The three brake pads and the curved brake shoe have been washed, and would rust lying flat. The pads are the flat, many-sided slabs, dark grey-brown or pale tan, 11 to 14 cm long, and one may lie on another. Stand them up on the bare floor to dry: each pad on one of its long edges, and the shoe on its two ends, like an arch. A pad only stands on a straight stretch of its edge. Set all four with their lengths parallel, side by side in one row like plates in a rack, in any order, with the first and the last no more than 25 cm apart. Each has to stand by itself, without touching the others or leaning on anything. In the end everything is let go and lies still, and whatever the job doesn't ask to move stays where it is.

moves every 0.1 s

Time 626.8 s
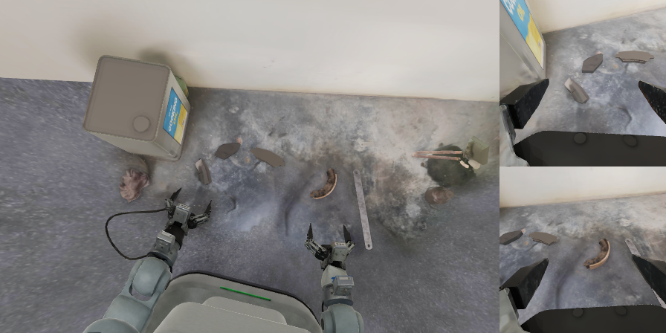C581 R557762248503557582600503494102e555686102 L455764272531560574592500462102e401687138

R499500501500500500460 L500501501499498499488
R498500502499499500460 L501502503498496498488
R496501503499498501460 L503505507497492496492
R495499506499498501467 L504507509496488494500e510515507
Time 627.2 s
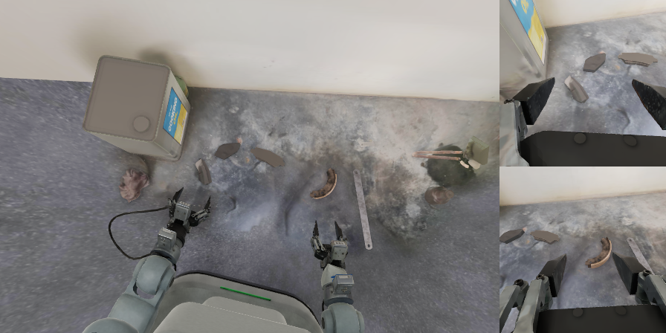C581 R556763248501559581600504496055e557687102 L455765274526561575596495471090e405690138

R494500506498497502479 L505509510494486492500e511517510
R492499508498496502490e513506508 L507509511494486492500
R492500510498496502500e514508510 L507509513494484492500
R489500511497495503500 L507510512494484492500e521521512
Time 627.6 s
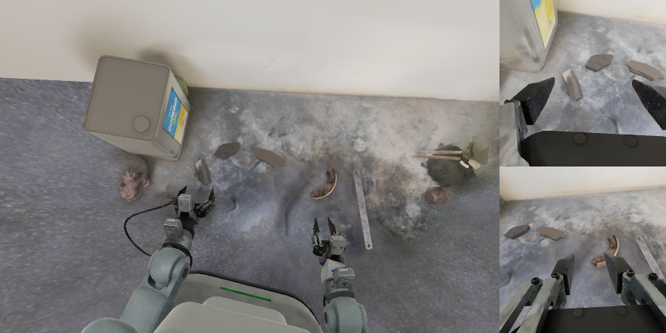C581 R553764250495563578600507501040e561689106 L457770278516566573598482495090e415698141

R487501512497494503500 L506509513494484492500e514520517
R487500513497494503500 L507509513494486492500
R487501513496494503500 L507509513494485491500
R487501513496494503500 L504510513494484492500e525518516
